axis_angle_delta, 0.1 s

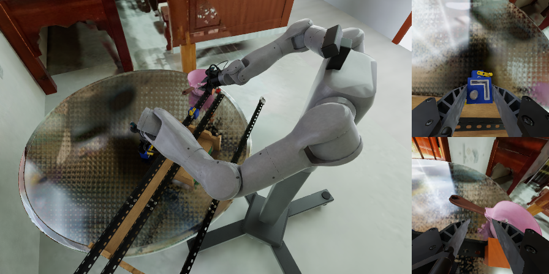R 558 -235 148, 80 -6 -59, 6 -98 19, 43. L 606 202 141, 46 -15 -88, 14 -96 23, 42. Camera 120 640 940, 26 -56 -78, -91 -42 0

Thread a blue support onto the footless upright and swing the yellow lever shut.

right position: -1.6 3.6 0.2; rotation: -0.38 -0.86 0.34 5.7; gripper: 3.7
left position: -1.0 -2.8 1.6; rotation: -0.96 0.15 -0.24 4.0; gripper: 0.0
